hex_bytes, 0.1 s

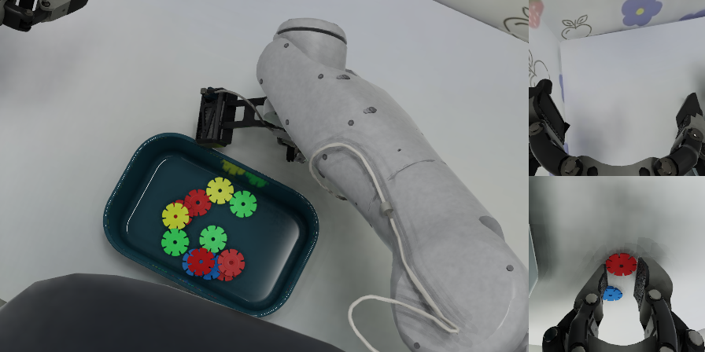R 44 1023 246, 0 100 -1, 11 1 99, 30. L -236 794 380, 48 58 66, 80 3 -60, 121. Camera 1037, 0 98 18, 100 0 0

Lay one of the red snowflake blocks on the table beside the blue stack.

7FC8047FE800800800CDC800800800800800800000
